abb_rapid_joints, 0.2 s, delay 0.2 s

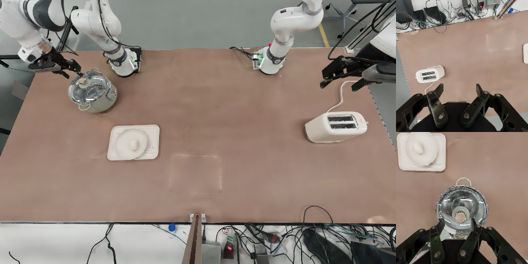R joints -14 -49 -17 -165 -12 116 -24, 252 -665 246, 0 2 -100, 12 -99 -2, 70. L joints 5 -3 -15 -86 1 86 -1, 533 448 515, 3 1 -100, -13 -99 -1, 84. Camera 827 29 935, -34 -2 -94, 0 100 -2
T_ROB_R: MoveAbsJ [-13.6,-49.2,-17.0,-164.8,-11.7,116.3,-24.4], vmax, fine, tool0;
T_ROB_R: g_MoveTo 70.1;
T_ROB_L: MoveAbsJ [5.4,-2.8,-15.5,-86.3,0.7,86.4,-1.3], vmax, fine, tool0;
T_ROB_L: g_MoveTo 84.3;

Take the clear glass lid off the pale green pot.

T_ROB_R: MoveAbsJ [-14.9,-49.7,-16.9,-165.3,-12.8,117.1,-25.8], vmax, fine, tool0;
T_ROB_R: g_MoveTo 70.4;
